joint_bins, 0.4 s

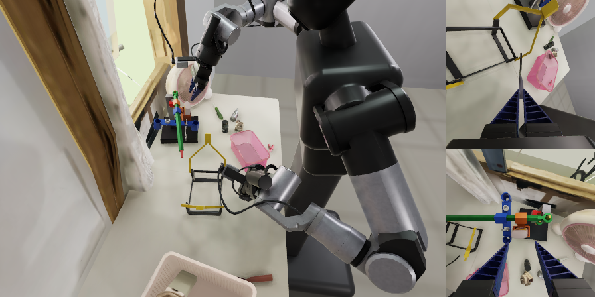R joints -70 -79 55 -118 -74 68 -48, 443 -214 249, 46 15 -87, 33 -95 1, 57. L joints 21 41 -15 -141 56 57 79, 198 76 115, 31 -68 -67, -35 -73 58, 10. Camera 215 637 828, 8 -70 -71, -99 -12 1

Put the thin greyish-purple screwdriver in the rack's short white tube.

128 128 128 128 128 128 128 144 80 115 133 133 133 165 72 0
